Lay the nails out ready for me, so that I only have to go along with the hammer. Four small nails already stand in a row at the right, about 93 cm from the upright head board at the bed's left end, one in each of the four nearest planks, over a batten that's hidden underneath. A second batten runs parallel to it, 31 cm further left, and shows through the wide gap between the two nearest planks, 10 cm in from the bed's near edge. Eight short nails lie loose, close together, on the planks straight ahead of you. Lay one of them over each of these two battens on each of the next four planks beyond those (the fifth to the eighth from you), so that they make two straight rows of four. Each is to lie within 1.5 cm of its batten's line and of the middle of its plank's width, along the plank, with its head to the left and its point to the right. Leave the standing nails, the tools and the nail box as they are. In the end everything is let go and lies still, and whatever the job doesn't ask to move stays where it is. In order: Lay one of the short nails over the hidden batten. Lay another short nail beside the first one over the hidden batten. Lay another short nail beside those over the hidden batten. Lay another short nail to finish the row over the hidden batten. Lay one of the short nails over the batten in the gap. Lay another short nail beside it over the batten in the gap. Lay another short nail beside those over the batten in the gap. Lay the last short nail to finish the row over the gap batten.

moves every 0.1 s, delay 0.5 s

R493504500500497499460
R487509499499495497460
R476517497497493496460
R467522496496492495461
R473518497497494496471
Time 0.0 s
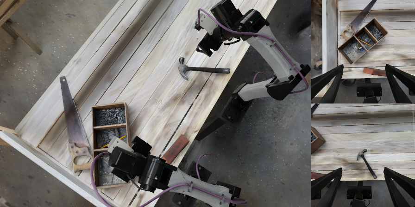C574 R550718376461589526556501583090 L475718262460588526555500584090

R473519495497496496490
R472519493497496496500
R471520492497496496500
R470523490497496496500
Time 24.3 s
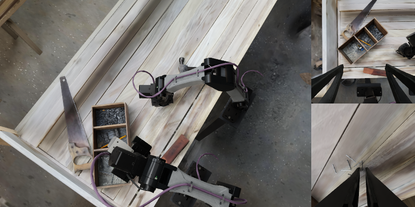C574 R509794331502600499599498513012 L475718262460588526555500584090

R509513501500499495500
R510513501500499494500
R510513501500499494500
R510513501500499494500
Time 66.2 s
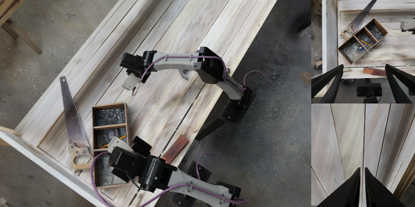C574 R476779361469594514419466548009 L475718262460588526555500584090

R527487478494501498500
R533489474494501496500
R532492473494500495500
R530494476495500495500
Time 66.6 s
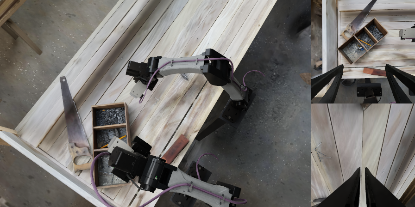C574 R488780349478597508416477549009 L475718262460588526555500584090

R523494483496501497500
R518497488496501497500
R513498491496501497500
R512499492497501497500
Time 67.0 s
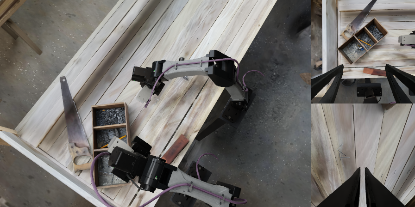C574 R496781344484599505415484550009 L475718262460588526555500584090

R512500492497501497500
R510503494497501497500
R507504496498500498500
R504505497
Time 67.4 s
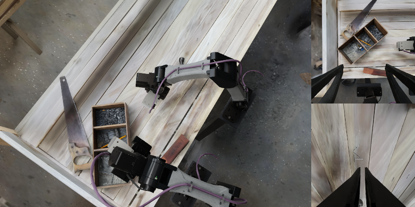C574 R503784339491600503414491550009 L475718262460588526555500584090

R504508498498500498500
R503506498
R502505498
R500503499499500500500
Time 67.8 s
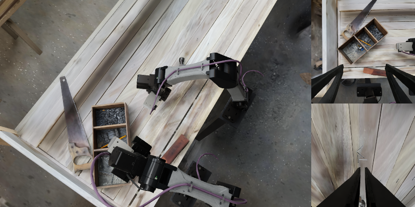C574 R505785338494600502414493551009 L475718262460588526555500584090

hold
hold
hold
R501498499
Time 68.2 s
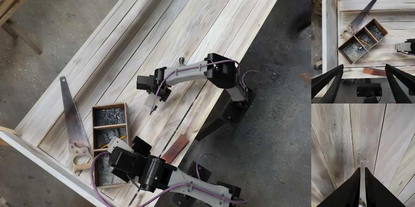C574 R505788338496600502414495551009 L475718262460588526555500584090

R501498499
R501498499
R501498499
R501498499
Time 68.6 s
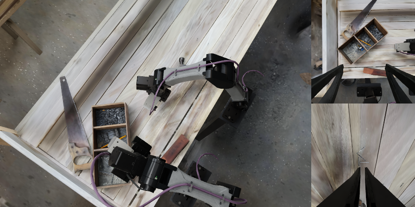C574 R505789338496600502414496551009 L475718262460588526555500584090

R501498499
R501498499
R500497500
R499497500
R499497500
R500497501501500500500
R502498502
R502498502
R502498502
R500497502
R500496502
R500496502
R500496502
R500496502
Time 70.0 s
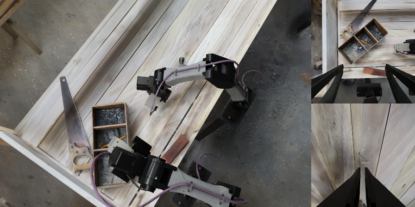C574 R506790338497600502414497551009 L475718262460588526555500584090

R500496502
R500496502
R500496502
R500496502
R500496501
R500497501
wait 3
R502506500500500498500
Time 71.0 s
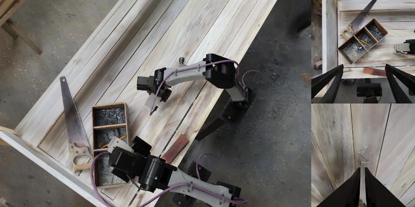C574 R506789338497600502414496551009 L475718262460588526555500584090

R504512500500500496500
R506516499500500494500
R507520499499500493500
R509523499499500492500
R509524499499500492500
R508523499499500493500
R508522499499500493500
R507519499499500494491
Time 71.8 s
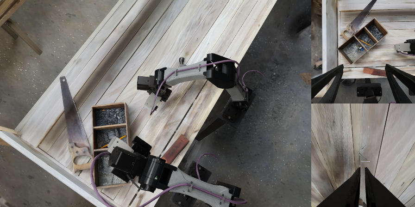C574 R506789338497600503414496551009 L475718262460588526555500584090

R506516499499500495491
R505514499499500495500
R505514499499500495500
R505514499499500495500
